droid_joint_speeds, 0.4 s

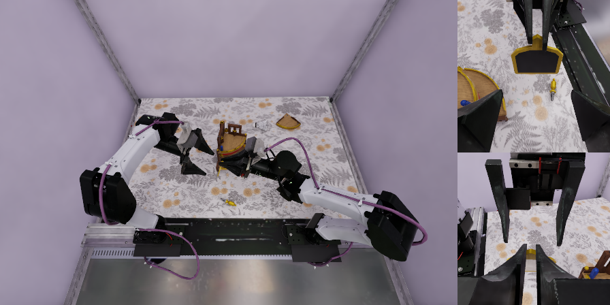R joints 49 70 33 45 -26 5, 193 41 272, 25 96 14, 97 -25 -1, 11. L joints -13 88 75 -83 75 95, 210 99 236, -24 -94 -25, -97 25 2, 83. Camera -121 10 858, 51 2 -86, 1 -100 -2

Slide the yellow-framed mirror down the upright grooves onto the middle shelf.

[-0.04, -0.18, -0.01, -0.34, 0.39, -0.03, 1.00, -0.04, -0.60, -0.70, 1.76, -0.18, -1.73, 0.61]
